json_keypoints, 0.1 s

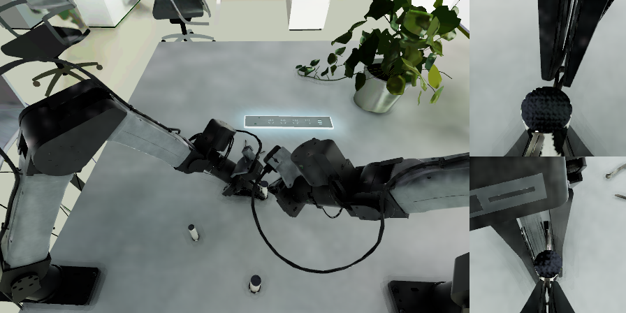R 216 -73 72, 44 55 -71, 79 -61 2, 6. L 234 -50 22, -31 -85 -43, -94 34 0, 19. Camera -80 -10 565, 62 5 -78, 5 -100 -3
{"right": {"points": [163.3, -139.6, 156.8, 205.4, -65.6, 71.3, 226.1, -81.3, 71.8]}, "left": {"points": [270.9, 51.2, 74.2, 215.2, -43.6, 22.3, 252.3, -57.2, 22.3]}}

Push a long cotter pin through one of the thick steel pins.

{"right": {"points": [163.2, -139.3, 156.9, 198.4, -59.9, 71.4, 231.9, -85.6, 71.7]}, "left": {"points": [270.9, 51.2, 74.2, 224.3, -47.0, 22.3, 243.1, -53.8, 22.3]}}
